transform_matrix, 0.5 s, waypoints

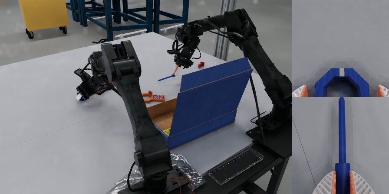R 502 -199 54, 9 48 -87, 94 -34 -8, 13. L 617 244 21, 63 32 -71, 45 -89 0, 63. Camera -404 589 625, 71 -48 -51, -56 -83 0
right matrix: 0.333 0.938 0.095 0.502 0.809 -0.336 0.483 -0.199 0.485 -0.084 -0.871 0.054; gripper: 0.013
left matrix: 0.636 0.450 0.627 0.617 0.321 -0.893 0.316 0.244 0.702 0.001 -0.712 0.021; gripper: 0.063

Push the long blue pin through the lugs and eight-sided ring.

right matrix: 0.015 0.999 -0.028 0.488 0.774 0.006 0.633 -0.156 0.633 -0.031 -0.774 0.054; gripper: 0.000
left matrix: 0.636 0.450 0.627 0.617 0.321 -0.893 0.316 0.245 0.702 0.001 -0.712 0.021; gripper: 0.064
